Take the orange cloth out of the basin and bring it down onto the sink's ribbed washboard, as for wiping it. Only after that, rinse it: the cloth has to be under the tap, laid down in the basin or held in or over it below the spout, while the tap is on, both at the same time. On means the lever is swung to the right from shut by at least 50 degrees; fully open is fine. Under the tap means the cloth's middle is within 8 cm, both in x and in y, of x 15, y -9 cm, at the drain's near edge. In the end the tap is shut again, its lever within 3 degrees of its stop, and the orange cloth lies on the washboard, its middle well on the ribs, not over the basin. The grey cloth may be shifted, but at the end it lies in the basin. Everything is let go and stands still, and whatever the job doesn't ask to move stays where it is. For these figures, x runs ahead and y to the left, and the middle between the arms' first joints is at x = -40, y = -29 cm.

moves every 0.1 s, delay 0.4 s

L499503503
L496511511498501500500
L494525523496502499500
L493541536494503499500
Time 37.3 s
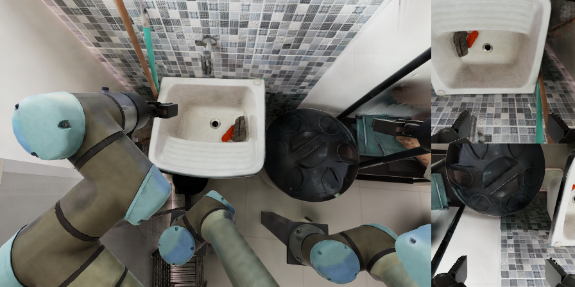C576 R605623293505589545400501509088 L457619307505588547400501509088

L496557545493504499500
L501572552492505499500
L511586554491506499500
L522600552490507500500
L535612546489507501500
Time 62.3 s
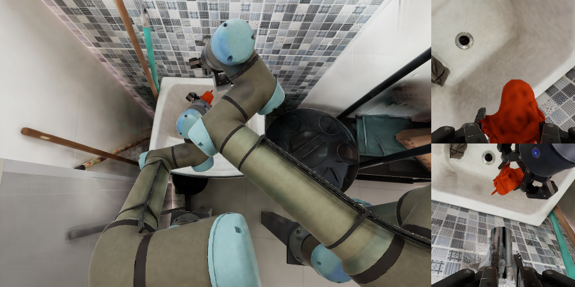C576 R488645355477586546404488473018 L482695343505580560428461558054

R495499500500505499500
R496500500500504499500
R495499499500504498500
R494499499500504498500
R494499499500505499500
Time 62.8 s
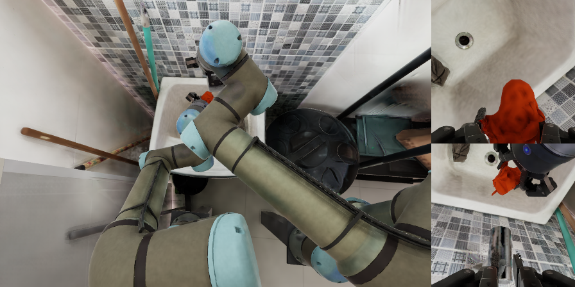C576 R487645355483587547402491480019 L482695343505580560428461558054

R500500500500500500500
R500500500500500500500
R498498500
hold
R502482490500500500510
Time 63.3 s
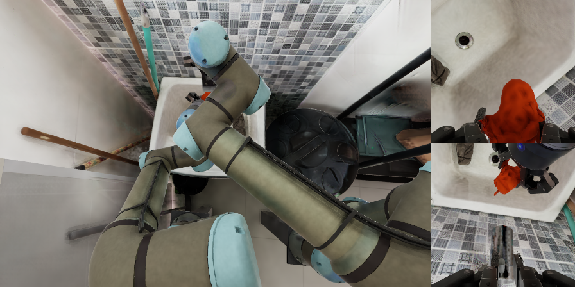C576 R487645355489587548401495487019 L482695343505580560428461558054

R506465481500500500510
R522452478500500501525
R537454482501500501516
R547457485500500501530
R548459484500500500517
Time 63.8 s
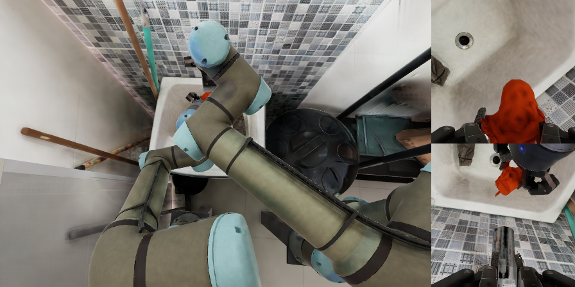C576 R488642354490587548401495488024 L482695343505580560428461558054

R548459485500500500530
R548457485501500500516
R546460486500500500527
R543461486500500501514
R526476491500500501513
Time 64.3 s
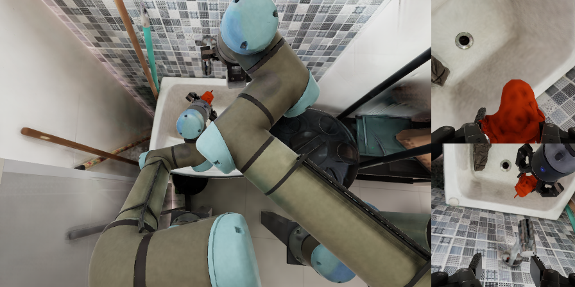C576 R505623346490587548401495488059 L482695343505580560428461558054

R511489496
hold
hold
hold
hold
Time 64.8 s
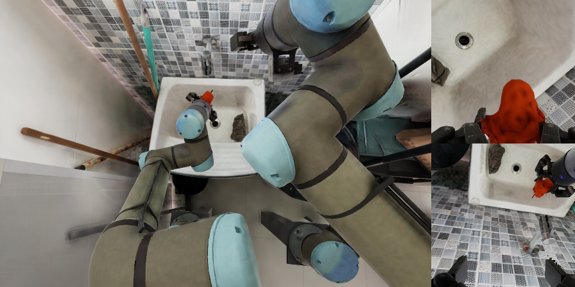C576 R523608340489587548401495488088 L482695343505580560428461558054

hold
L500504498499500500490
L501515492494500499490
L503531483486499499490
L505544473478499499490
L507551464473498500490
L507553453470499500490
L507552445468499501490
L506545439467500502490
L506536438468500503490
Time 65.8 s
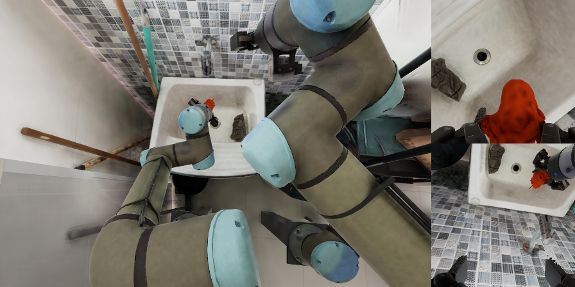C576 R523608340489587548401494488088 L484706336505590543427474563054

L504526440470501504490
L502518447475502503490
L501511458480502503490
L501506473488501502490
L500502489494500501490
